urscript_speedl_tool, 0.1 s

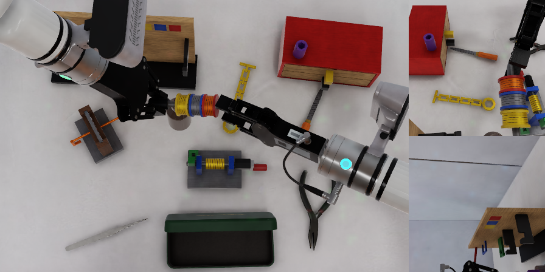R 35 764 242, -86 20 47, 20 98 -6, 41. L -66 785 262, 50 87 -5, -11 0 -99, 16. Camera 916, 0 96 26, 100 0 0

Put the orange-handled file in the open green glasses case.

speedl(in_tool([0.024, 0.061, -0.041, -0.61, 0.15, -0.10]), a=5) # right
rq_move(98) # right
speedl(in_tool([-0.013, -0.026, -0.029, 0.10, -0.08, -0.03]), a=5) # left
rq_move(255) # left
